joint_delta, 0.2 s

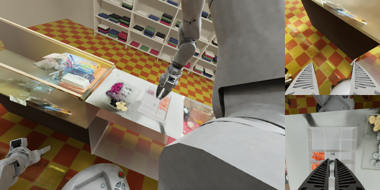R joints 76 1 133 -104 21 42 -24, 369 -484 88, 0 0 -100, 77 64 0, 15. L joints 68 0 1 -101 1 54 0, 438 223 -247, 49 0 -87, -2 -100 -1, 119. Base. Head -34 52. Camera 59 -12 586, 50 -52 -70, -48 -83 27

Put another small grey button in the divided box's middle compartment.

R477491509508518485502496 B500500500
